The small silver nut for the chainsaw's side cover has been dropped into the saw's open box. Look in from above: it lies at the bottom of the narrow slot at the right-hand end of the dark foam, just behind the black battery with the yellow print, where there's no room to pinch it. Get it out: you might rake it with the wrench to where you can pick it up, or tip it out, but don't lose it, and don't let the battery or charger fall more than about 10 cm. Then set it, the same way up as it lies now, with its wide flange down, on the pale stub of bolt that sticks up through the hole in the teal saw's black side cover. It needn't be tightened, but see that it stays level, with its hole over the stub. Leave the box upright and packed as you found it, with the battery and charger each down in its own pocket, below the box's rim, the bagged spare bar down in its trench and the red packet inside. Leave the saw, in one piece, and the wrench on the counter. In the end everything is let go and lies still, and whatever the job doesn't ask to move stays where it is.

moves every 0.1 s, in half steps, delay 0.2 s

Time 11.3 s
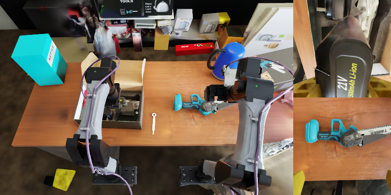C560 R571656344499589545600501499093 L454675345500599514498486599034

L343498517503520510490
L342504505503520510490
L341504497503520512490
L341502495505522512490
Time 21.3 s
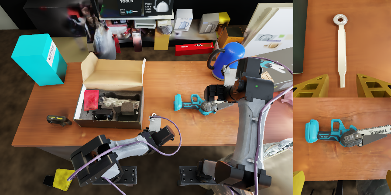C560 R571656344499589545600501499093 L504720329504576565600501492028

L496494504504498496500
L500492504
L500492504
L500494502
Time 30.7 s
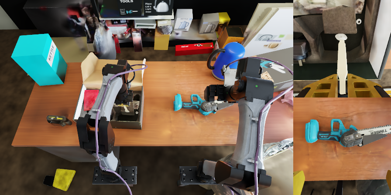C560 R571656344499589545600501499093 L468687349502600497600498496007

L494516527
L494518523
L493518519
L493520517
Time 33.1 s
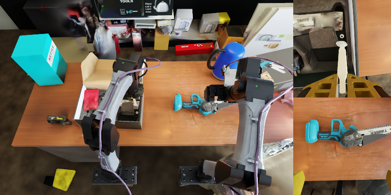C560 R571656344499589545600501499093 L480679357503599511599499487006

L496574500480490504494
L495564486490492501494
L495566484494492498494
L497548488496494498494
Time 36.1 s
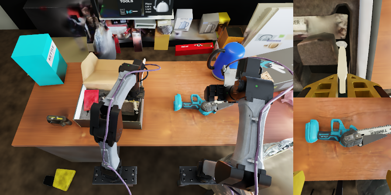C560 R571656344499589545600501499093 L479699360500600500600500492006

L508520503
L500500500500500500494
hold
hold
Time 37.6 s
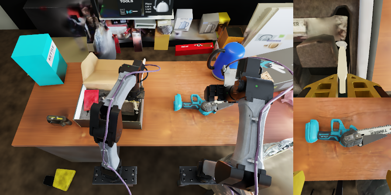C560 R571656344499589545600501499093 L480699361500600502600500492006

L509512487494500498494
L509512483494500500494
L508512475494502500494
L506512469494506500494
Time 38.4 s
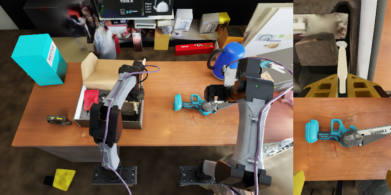C560 R571656344499589545600501499093 L479700359500600501600500494006

L504502454500544500494
L502502456502548500494
L499502464502542500494
L500502470502536500494
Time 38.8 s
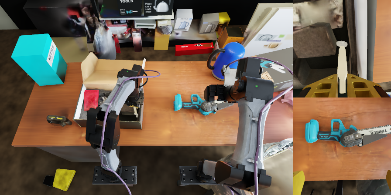C560 R571656344499589545600501499093 L479699352501600499598499482006

L502502480502526500494
L505502486502518500494
L505492492502514500494
L508478495502512500494
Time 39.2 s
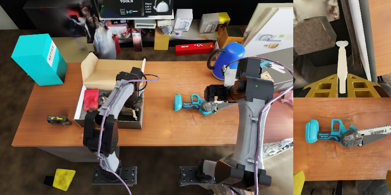C560 R571656344499589545600501499093 L478699349501600499595499470006

L508468495502498500494
L508460495502486500494
L508470495498438500494
L507484493494394500494
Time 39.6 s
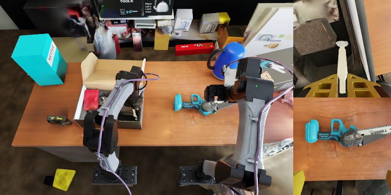C560 R571656344499589545600501499093 L478697350501600500595499469006

L504496496490362499494
L502506498484346497494
L498514498481336493494
L494518497479332492494
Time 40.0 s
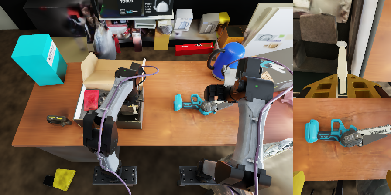C560 R571656344499589545600501499093 L479693351502600502599498516006

L491518491483328491494
L495520484485328491494
L501520484489376493494
L503514486494424495494
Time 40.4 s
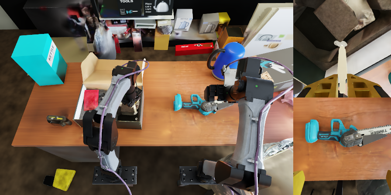C560 R571656344499589545600501499093 L477693352505600500556497583006

L503502494500462496494
L502498494502480498494
L501500492502490498494
L501500492502494498494
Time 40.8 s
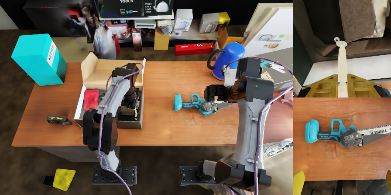C560 R571656344499589545600501499093 L477696351507600499520500598006

L499500492
L500500496
hold
hold
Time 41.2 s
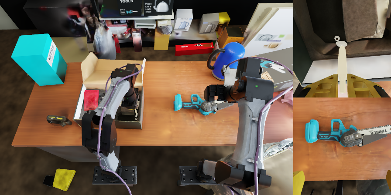C560 R571656344499589545600501499093 L477695350508600500515499599006

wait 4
L508508499498494500494
L514514501496486500494
L514518501498488500494
L512520501498492500494
L510522501
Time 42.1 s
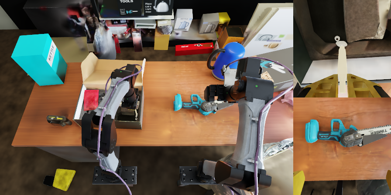C560 R571656344499589545600501499093 L477696350508600500512499599006

L510518501
L510516501
L510514501
L510510495498504500494
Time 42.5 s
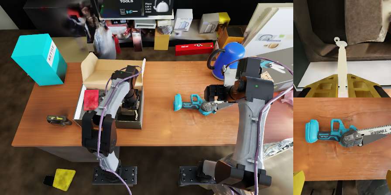C560 R571656344499589545600501499093 L477698350508600500509499600006

L509508489498506500494
L507508481498510502494
L506504477498514502494
L506504471496516502494
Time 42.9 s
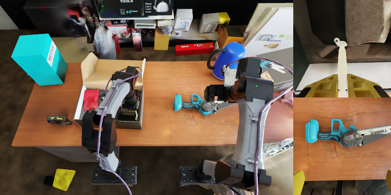C560 R571656344499589545600501499093 L477699350508600501509499600006

L506504475496514502494
L506504479494512502494
L509504485494510502494
L509502487496510502494
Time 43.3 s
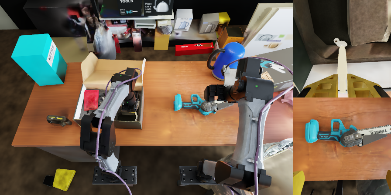C560 R571656344499589545600501499093 L476699348508600501512498599006

L509502487496510502494
L509504487496508502494
L505504488494506502494
L501502490496504502494
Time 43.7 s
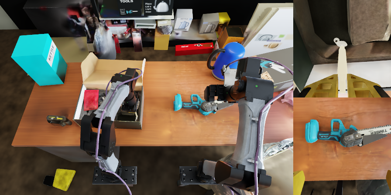C560 R571656344499589545600501499093 L477699348508600501514498599006

L498500494
L498500496
hold
hold
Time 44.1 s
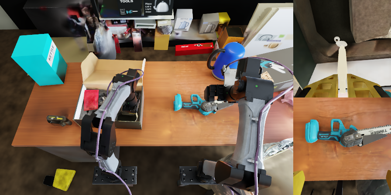C560 R571656344499589545600501499093 L478699347508600499516499599006

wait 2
L500500498500486500494
L502500496500470500494
L502500494500458500494
L502498494500450500494
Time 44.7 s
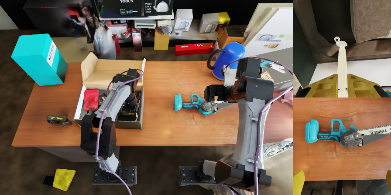C560 R571656344499589545600501499093 L478700346508600499515500599006

L500496498502458500494
L500496498504468500494
L500496498506480500494
L500496496506486500494
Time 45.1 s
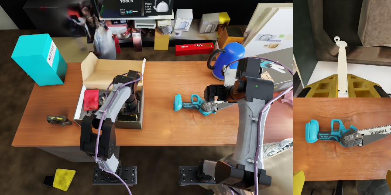C560 R571656344499589545600501499093 L477700345507600498497502600006

L496496498506494498494
L494496500506500498494
L490496501506508498494
L486498501504516498494
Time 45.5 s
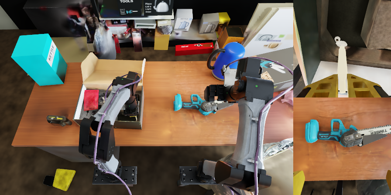C560 R571656344499589545600501499093 L477700343507600498493502600006

L484498503504522498494
L482498505504524500494
L482498505502516500494
L486498503502510500494
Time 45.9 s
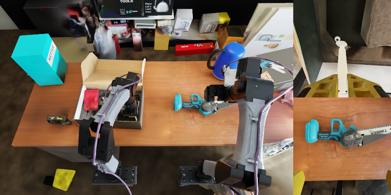C560 R571656344499589545600501499093 L477700343507600499502501600006

L488498503
L488498505
L488498505
L490498505
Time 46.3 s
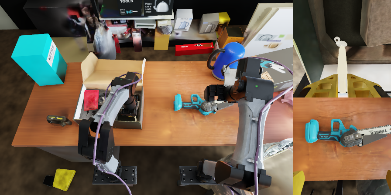C560 R571656344499589545600501499093 L476700342507600499509501600006

L492498503
L496498502
hold
hold
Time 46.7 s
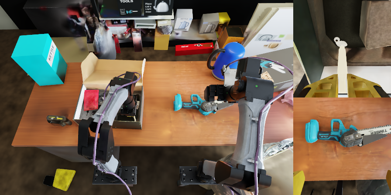C560 R571656344499589545600501499093 L475700343507600499508501600006

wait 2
L506498500502486500494
L512498497502472500494
L512500495502460500494
L512502495500452500494
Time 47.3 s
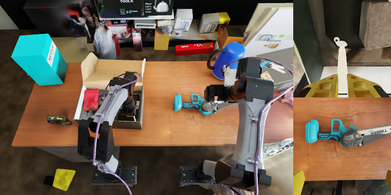C560 R571656344499589545600501499093 L475700343507600499506500600006

L512502495502462500494
L512502497502474500494
L510504497502486500494
L510504499502492500494
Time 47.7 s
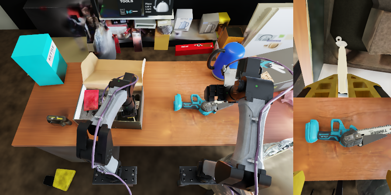C560 R571656344499589545600501499093 L474699341507600500487501599006

L510504501
L510504503
L510504503
L510504503
